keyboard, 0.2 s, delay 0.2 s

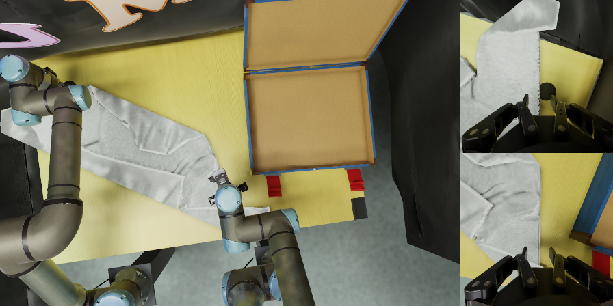R -6 1313 -93, 0 100 -1, 92 0 40, 54. L -608 1310 276, 0 100 0, -43 0 90, 54. Camera 1379, 0 100 4, 100 0 0

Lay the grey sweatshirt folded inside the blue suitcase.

R> f19 w2 x1 L> a2 f18 w2 x1
